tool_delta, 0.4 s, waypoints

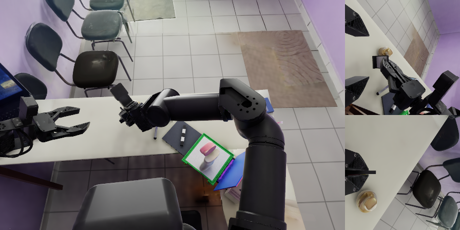R -211 809 417, -43 78 46, 73 0 68, 6. L -335 700 339, 62 57 53, 65 0 -76, 71. Camera 919, 0 89 45, 100 0 0

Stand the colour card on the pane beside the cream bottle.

R582562364515502482494 L500500500500500500501
